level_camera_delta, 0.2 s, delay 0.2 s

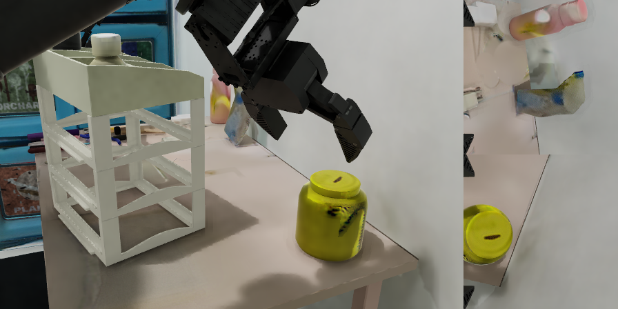R 122 204 538, 44 77 46, 72 0 -69, 108. L -193 238 1019, 79 57 22, 24 3 -97, 108. Camera 374, 1 37 93, 100 -2 0

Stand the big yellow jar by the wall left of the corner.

R509508505498499501500
